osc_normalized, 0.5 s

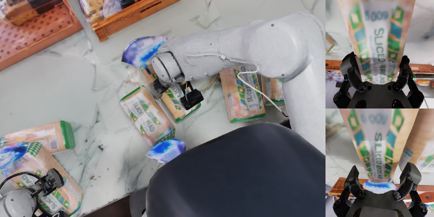R 413 -97 112, 1 1 -100, -17 98 1, 119. L 258 396 200, 17 1 -99, -18 98 -2, 109. Camera 193 28 1072, 15 -7 -99, -41 -91 0

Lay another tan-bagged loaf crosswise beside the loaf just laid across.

[-0.158, -0.231, 0.296, -0.003, 0.002, -0.110, -1.00, 0.178, -0.565, 0.264, -0.066, 0.182, 0.625, -0.34]
